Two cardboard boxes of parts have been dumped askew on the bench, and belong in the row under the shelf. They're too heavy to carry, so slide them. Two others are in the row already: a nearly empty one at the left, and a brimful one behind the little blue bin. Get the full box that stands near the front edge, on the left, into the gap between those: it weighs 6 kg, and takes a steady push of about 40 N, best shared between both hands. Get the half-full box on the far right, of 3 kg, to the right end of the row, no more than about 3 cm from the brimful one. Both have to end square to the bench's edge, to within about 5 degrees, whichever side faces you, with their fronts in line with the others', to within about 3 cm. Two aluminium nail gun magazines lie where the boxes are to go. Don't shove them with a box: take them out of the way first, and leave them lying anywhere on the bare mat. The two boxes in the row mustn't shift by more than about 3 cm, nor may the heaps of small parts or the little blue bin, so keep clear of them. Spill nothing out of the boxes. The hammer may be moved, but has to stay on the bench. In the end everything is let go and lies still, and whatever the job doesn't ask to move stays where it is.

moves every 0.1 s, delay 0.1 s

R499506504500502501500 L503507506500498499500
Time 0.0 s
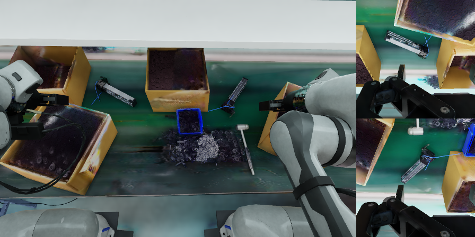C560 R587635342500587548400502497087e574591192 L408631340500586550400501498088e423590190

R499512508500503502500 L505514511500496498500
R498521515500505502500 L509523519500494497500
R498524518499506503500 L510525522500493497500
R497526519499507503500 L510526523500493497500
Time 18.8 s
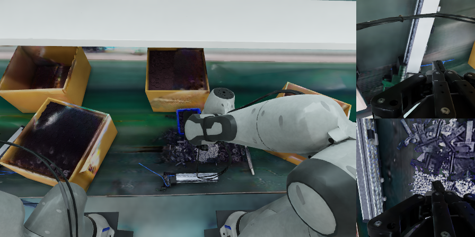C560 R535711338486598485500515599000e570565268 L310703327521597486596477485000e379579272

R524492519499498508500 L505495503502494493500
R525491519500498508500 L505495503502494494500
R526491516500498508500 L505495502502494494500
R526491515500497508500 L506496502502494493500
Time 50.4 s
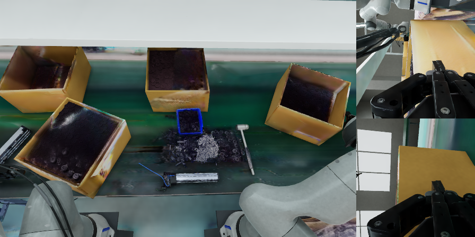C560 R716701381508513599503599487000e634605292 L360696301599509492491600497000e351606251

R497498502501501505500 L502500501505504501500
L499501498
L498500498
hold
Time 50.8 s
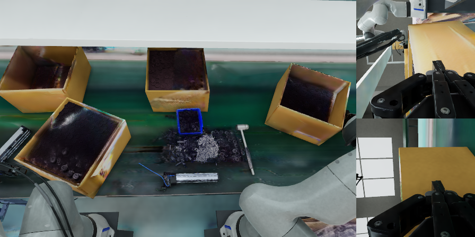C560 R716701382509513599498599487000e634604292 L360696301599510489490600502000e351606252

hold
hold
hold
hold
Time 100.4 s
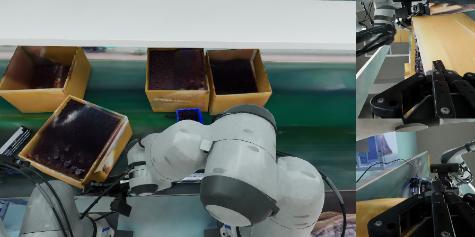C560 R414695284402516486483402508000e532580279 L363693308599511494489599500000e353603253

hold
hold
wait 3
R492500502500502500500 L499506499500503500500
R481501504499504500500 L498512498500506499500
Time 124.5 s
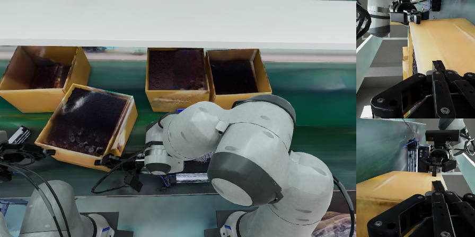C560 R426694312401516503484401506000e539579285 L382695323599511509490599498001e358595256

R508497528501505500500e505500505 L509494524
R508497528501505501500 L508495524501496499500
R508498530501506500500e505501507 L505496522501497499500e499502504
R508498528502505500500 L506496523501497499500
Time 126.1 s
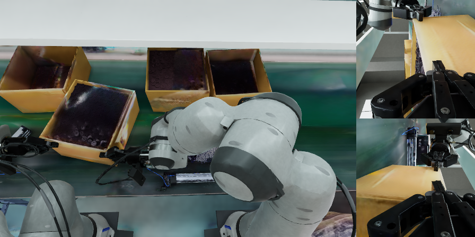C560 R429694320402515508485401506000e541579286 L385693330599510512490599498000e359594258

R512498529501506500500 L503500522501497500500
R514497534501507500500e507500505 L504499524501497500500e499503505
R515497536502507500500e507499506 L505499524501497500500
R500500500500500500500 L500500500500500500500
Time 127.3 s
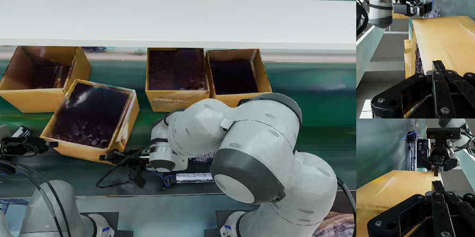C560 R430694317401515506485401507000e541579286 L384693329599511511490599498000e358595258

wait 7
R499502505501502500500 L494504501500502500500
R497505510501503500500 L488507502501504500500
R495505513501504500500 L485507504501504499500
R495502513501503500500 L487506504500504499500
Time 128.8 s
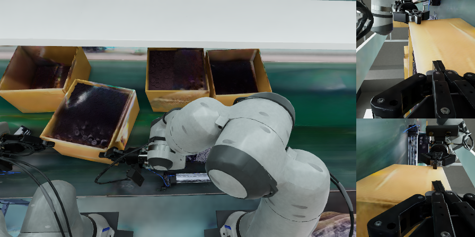C560 R428696320402516509485401505000e539580287 L379696331599510504490599499000e354601261

R511492524501505500500 L506492516
R511492527501505500500e508496500 L505491518501497500500
R511492528501505500500 L504491519501497499500
R514491536501507500500e509497502 L506490523501496499500e504496506
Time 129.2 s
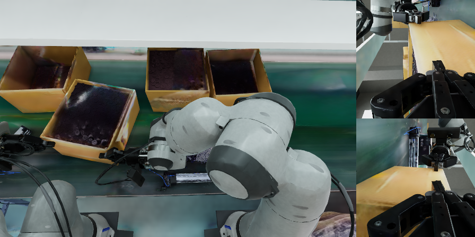C560 R428696321402516509484401505000e539580287 L379695331599510505490599499001e355600261

R500500500500500500500 L500500500500500500500
R500500500500500500500 L500500500500500500500
R501500498 L497500496
R498502488 L497499497
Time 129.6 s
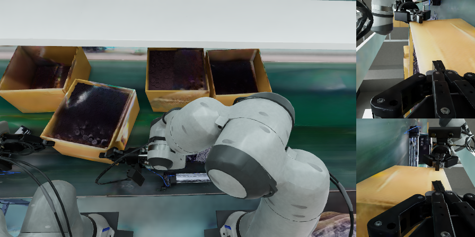C560 R428697317402517506484401505000e539580287 L379695331599511504489599499001e355600261

R500499500 L498499498
R501499503
hold
hold
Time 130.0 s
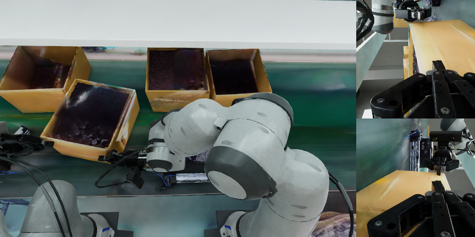C560 R427697317402516507484401506000e539580287 L379695331599511504489599499001e355600261

hold
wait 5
R503497505500502500500 L500502500
R504495510500505501500 L500504499501498499500
R503495512501504501500 L502504503
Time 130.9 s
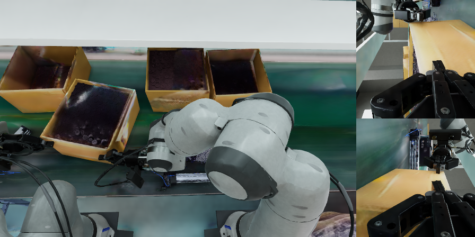C560 R428696320402516510485401506000e539580287 L379695330599511505489599499001e355600261

R502498511 L503502507
R502498513 L503498511
R502497513500501500500 L503495512
R502496516 L503493514
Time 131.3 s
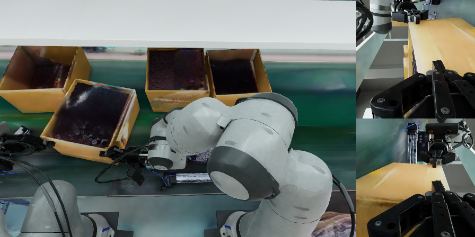C560 R429695321402516510485401506000e540579287 L379696331599511505489599499001e355600261

R503495519501503500500 L504490516500498500500
R504495522501504500500 L504490518500497500500
R505495525501504501500 L504492520501496499500
R506495526501504501500 L504494520501496499500
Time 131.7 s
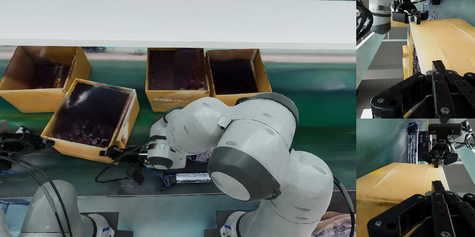C560 R429695322402516511484401506000e540579286 L379694332599512505488599498001e356599262

R507496529501505501500e505501507 L505495521501497499500
R507496530501505501500 L505495523501497499500
R508496531502505501500e504502507 L504496523501497499500e499503505
R510496533502506501500 L504497524501496499500
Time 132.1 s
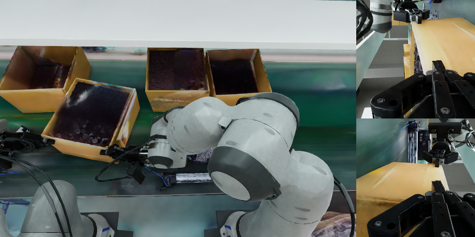C560 R429695321402517510484401506000e540579286 L380694333599511505489599498001e356599262

R514495542502507501500e508501510 L504497525501496499500
R512496537502505501500 L503497526501495499500
R514493549503507501500e509502512 L503498528501495500500e499503506
R515496540502505500500 L504498527501496500500
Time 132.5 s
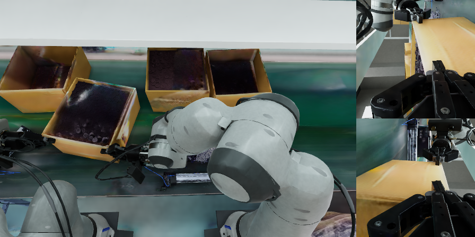C560 R430695323402517512484401506000e540579285 L380693335599510507490599499000e356599262

R514494548502508501500e510502513 L505500523501497500500e499503505
R500500500500500500500 L500500500500500500500
R500500500500500500500 L500500500
R502501500 L502500501
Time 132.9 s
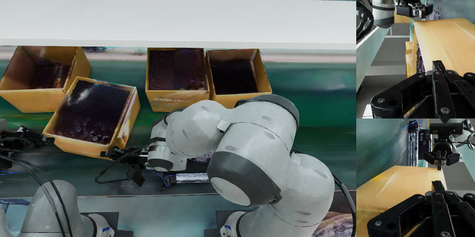C560 R430694324402516513484401506000e539579285 L380692335599510507490600499000e357598262

R498503488 L500500498
hold
R501499503
hold
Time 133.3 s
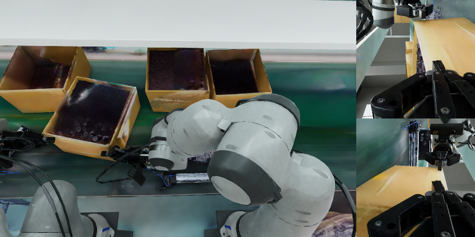C560 R430695322402517512484402506000e540579285 L380692334599510507490600499000e357598262

R499500498
hold
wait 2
R500500503 L506506496
R498501505500501501500 L513512493500499500500
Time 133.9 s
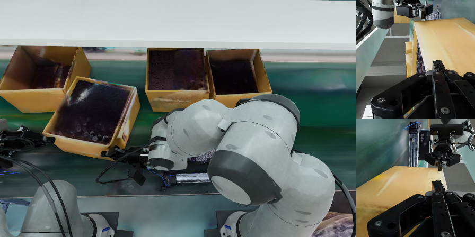C560 R430695321402517511484402506000e540579285 L381693334599510507490599499000e357598262

R496501508 L516509492500497500500
R495502507501502501500 L513503494500497500500
R496501509 L507499501
R497501508 L504503508501498500500
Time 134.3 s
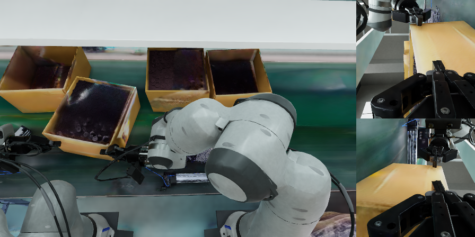C560 R428695324402515513485401505000e539580286 L386695331599510510490599498000e358597261

R499500511 L503502512
R501499513 L502498511
R506497515 L502494510
R508495519500503500500 L503492512
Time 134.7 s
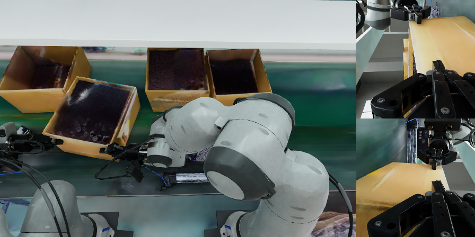C560 R428695325402516511485401505000e539580287 L387696334599511511490599498001e358596261

R509494522501504500500 L504491515
R509494526501505500500e506498503 L505491517500497499500
R509494527501505500500 L505492518501497498500
R508495528501505501500e505500505 L505494519501496499500
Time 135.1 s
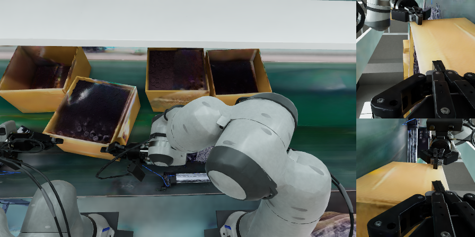C560 R429695326402516512484401505000e539580287 L387695334599511510489599498001e358596262

R508495530501506501500 L505494521501496499500
R509495532501506501500 L506494523501496499500e503499507
R512495533502506500500 L507494524501496499500e503499509
R514495534502507500500 L509495525501497499500
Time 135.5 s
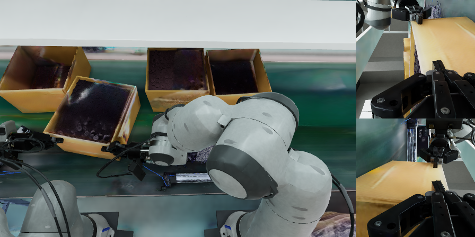C560 R430695326402516512485401506000e540580287 L387695334599511510489599498001e359595261

R515495540502507500500e507500506 L509494530501495498500e502501509
R500500500500500500500 L500500500500500500500
R500500500 L500500500500500500500
R497500497 L502502499
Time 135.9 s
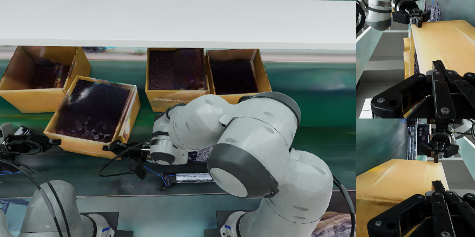C560 R430694327402516513485401505000e540580287 L387694334599511511489599498001e359595260

R498501498 L497502494
R498501498 L498499498
hold
hold
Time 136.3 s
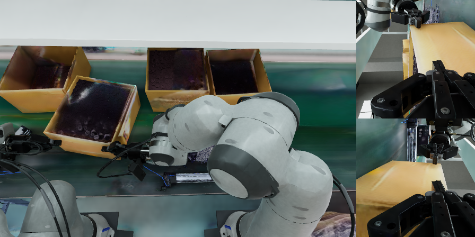C560 R430694327402516513485401505000e540580287 L387695332599511510489599497001e359595260

hold
hold
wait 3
R502506501500502500500 L503504504501498499500
R502512501 L506508507502497498500
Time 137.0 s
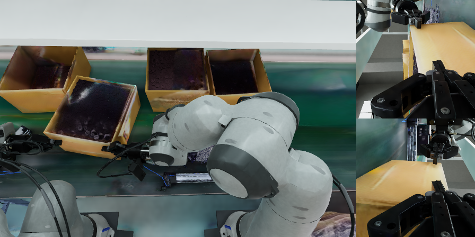C560 R430695327402516514485401505000e540580288 L387695333599511511489599498001e358596260

R501508504 L507506510501497499500
R501499510 L504500511
R502492513500501500500 L502493511
R502489516 L503491513
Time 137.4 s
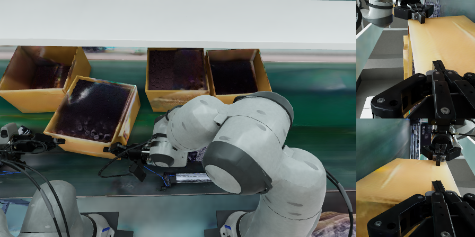C560 R430698327402517514484401506000e539581289 L388696335599511513489599498001e358596261

R504487518501503501500 L503490515
R503486520501503501500 L505487518
R505484525502504502500e508496500 L506489518
R505486525501504501500 L506492518501497498500
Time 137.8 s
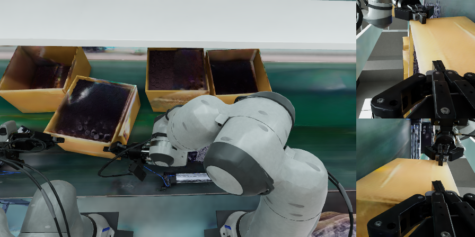C560 R431696329403517515483402506000e539581288 L389694336599511512489599498001e359595261

R506491523501504502500e505499503 L504496517501496498500
R508490525502504502500 L508495520501496498500
R510491527502504502500 L508496522501496499500e500501504
R511491529501505501500 L509498520
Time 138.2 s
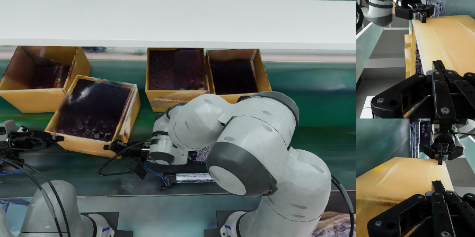C560 R432696331403517515484401505000e540580288 L389693337599510514490600498000e359595262

R510493526501505501500 L505499518
R511492530501505501500e506499503 L504499520500497500500
R512492529501505501500 L505499521
R511493530501506501500 L506499524500497500500e499503505
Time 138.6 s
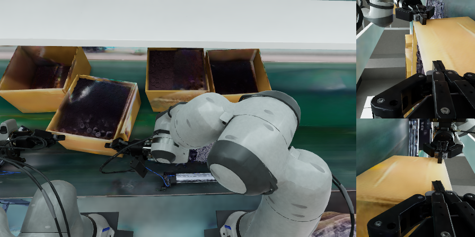C560 R432696330403517515484401506000e541580288 L389693338598510515490600498000e360594262

R513492536502507501500e507499504 L508500523
R511493534502506501500 L506500524501496500500
R514491539502507501500e507500505 L504500525501496500500e497505505
R513493535502505501500 L505500525501497500500
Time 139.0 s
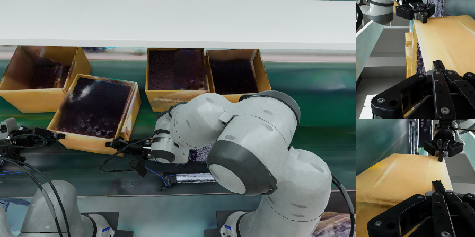C560 R432696331403517516484401506000e541580289 L389693338599510514490600498000e360594262

R515491545502507501500e508500507 L506500531501496500500e497506507
R513493537501505500500 L510501526
R510493536501506501500e506501507 L508502526500497500500e497505506
R510494534501505500500 L511502524
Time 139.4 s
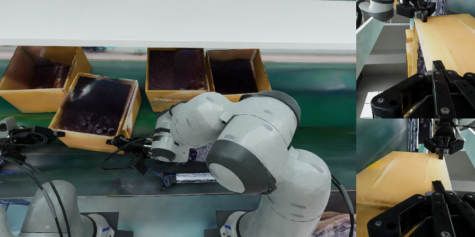C560 R434695336403517519484401505000e541580289 L390692342598510515491600498000e360594263

R508494533501506501500e506502508 L507502522500497500500
R507494534502505501500e506503509 L508502526500496500500e498504505
R510494535502506501500 L508502527500496500500e497505506
R513493537502507501500e505501505 L508502526
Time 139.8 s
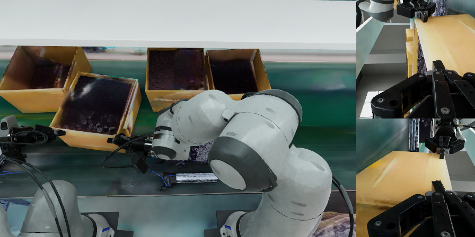C560 R434696337403517519483402505000e542580290 L388692341598509516491600498000e360595263

R500500500500500500500 L500500500500500500500
L500500500500500500500
R497502493 L492498494
R499503492 L491499490
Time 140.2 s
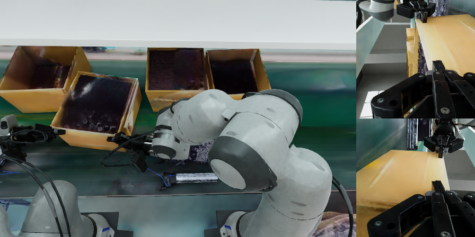C560 R433695337403517519484401505000e542580290 L387691343598509519491600498000e360595264

R499502495 L497499493
L501501498
hold
hold
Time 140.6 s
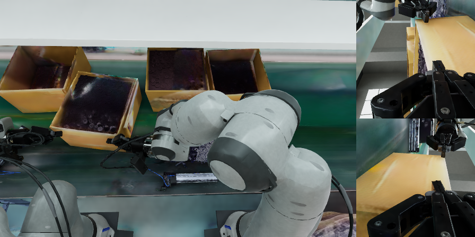C560 R433696336403517519483402505000e541580290 L386691341598509519491600498000e359595262

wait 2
R506503499500501501500 L498511500500503501500
R509507499501502501500 L496522500500506501500
R508506504 L497519505500505500500
R503502508 L499508508
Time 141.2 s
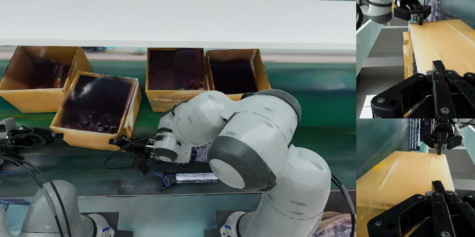C560 R436698336404516521484401505000e541581290 L386698341599510513490600499000e358598264

R500496512 L500495508
R501494512 L500491509
R502492515500502500500 L502492509
R504489518501503501500 L502493509
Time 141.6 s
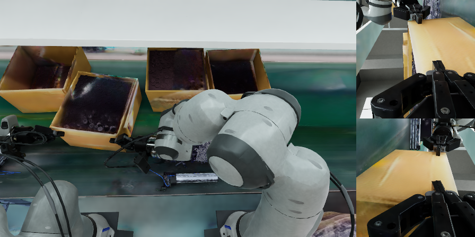C560 R436697338403517519483402505000e542581291 L386696343599511512489599499000e357599266

R505488520501504501500 L503493511
R507488522501504501500 L503493513
R507490525501505501500 L503494515500498499500
R507491527502505501500 L503495517500497499500
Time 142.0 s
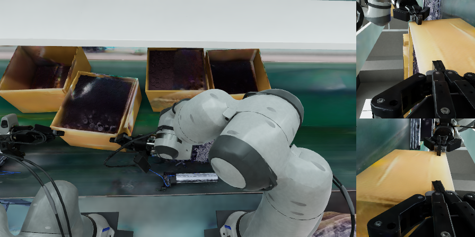C560 R436696338404518520483402505000e542580290 L386695344599511512489599498001e357599266

R508491529502505501500e506500503 L502495519501497499500e502500505
R509491530501506501500 L503495521501497499500
R508492532501506501500 L503494523501496500500e502500507
R508492534502507500500 L504495523
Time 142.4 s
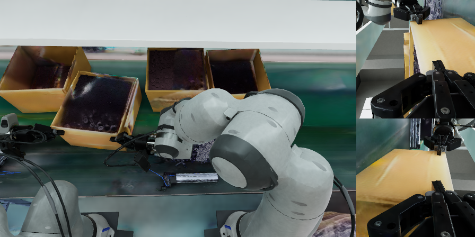C560 R436696338404518520483402505000e543580290 L386695343599511511490599498001e357599266

R508491539502507500500e504501505 L503494529501496500500e502501509
R508492538502507500500 L504495525
R500500500500500500500 L500500500500500500500
R500500500500500500500 L500500500
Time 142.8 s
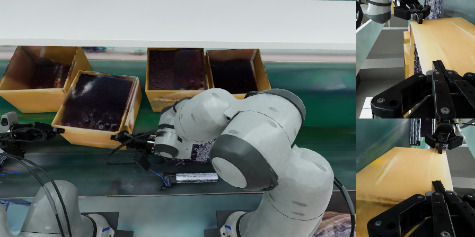C560 R437696341404518521482402505000e543580290 L386694346599511513489599499001e357599266

R498501494 L498501493
L498500496
R498500497 L499499497
hold
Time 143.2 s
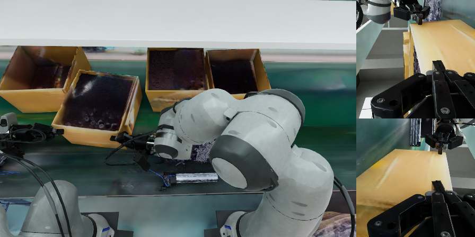C560 R436696339404518522482402505000e542580290 L385694345599511513489599498001e357599265

hold
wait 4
R501502502500501501500 L503507502500499499500
R501505504501502503500 L505514503501498499500
R502504509 L505511507
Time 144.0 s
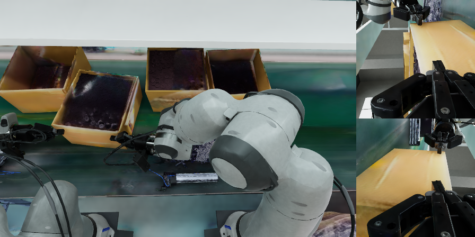C560 R436696340404516523484401505000e542580290 L387696345599511514490599499001e357599266

R503500512 L503501509
R501493513 L500492510
R501490516 L501491511
R502489518501503500500 L502491513
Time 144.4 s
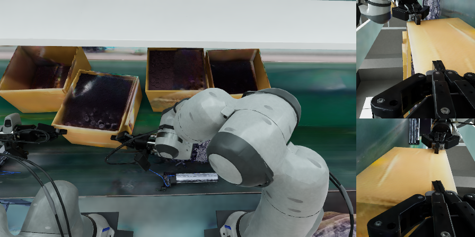C560 R436697341404516522484401505000e542581291 L387696346599511513489599499001e356600266

R504488520501503500500 L502491515
R506488522501504500500 L501491516500497499500
R508490523501504501500 L501492518500497499500
R508492524501504501500 L501493519501497499500
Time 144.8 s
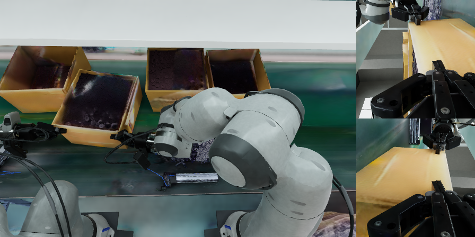C560 R436696341404518522483402505000e542580291 L387695347599511513489599498001e357599266

R510491528501505501500e506500504 L502494520501497499500
R509493528501505501500 L501494521501496499500
R510491537502506501500e506501506 L501494522501496499500
R508493531501504500500 L500494523501496499500
